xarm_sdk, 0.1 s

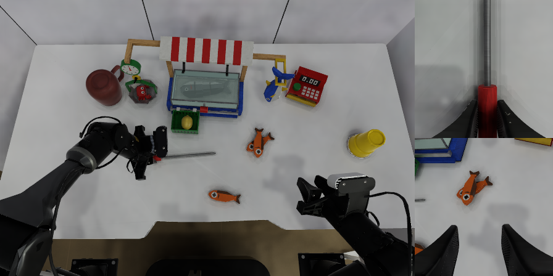R 214 -232 163, 70 25 -67, 12 -97 -23, 38. L 312 156 14, 1 -23 -97, -100 -7 0, 16. Camera 127 2 757, 31 -1 -95, -2 -100 0
right.set_servo_cartesian([213.6, -231.6, 162.9, -161.1, -44.7, -6.3])
right.set_gripper_position(324)
left.set_servo_cartesian([312.3, 155.9, 14.0, 179.8, -13.1, -85.7])
left.set_gripper_position(133)

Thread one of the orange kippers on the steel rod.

right.set_servo_cartesian([203.6, -199.8, 144.9, -164.5, -48.6, 6.6])
left.set_servo_cartesian([302.8, 152.9, 46.7, 178.0, -14.7, -82.2])
left.set_gripper_position(0)
